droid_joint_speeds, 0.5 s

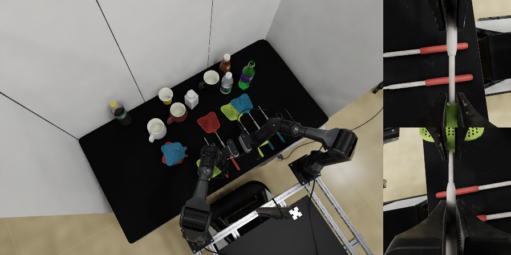R joints 30 87 -46 57 49 -86, 198 -39 164, -7 70 -71, 97 -12 -21, 8. L joints -43 94 -68 -18 62 62, 206 44 153, -14 -29 -95, -99 11 12, 9. Camera 85 254 1362, 26 -13 -96, -49 -87 -1

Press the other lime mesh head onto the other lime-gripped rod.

[-0.08, -0.05, 0.04, -0.02, 0.06, -0.04, 1.00, 0.07, -0.05, 0.07, -0.02, 0.00, 0.06, 1.00]
